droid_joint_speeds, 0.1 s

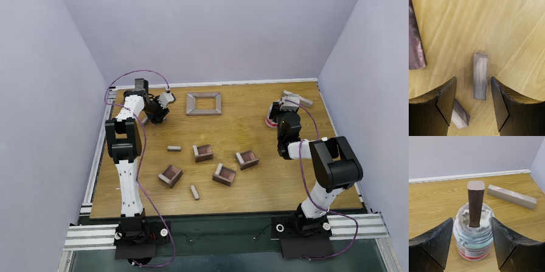R joints 9 98 38 60 18 -1, 473 -286 165, 99 -17 -2, -17 -99 4, 50. L joints -1 138 116 -46 24 60, 541 269 31, 34 -41 -85, -88 -46 -13, 45. Camera -171 49 970, 53 0 -85, -4 -100 -2

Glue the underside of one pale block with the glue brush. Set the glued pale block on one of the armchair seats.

[0.00, 0.09, 0.09, 0.01, -0.02, 0.00, 0.40, -0.01, 0.00, -0.04, 0.00, 0.00, 0.00, 0.46]
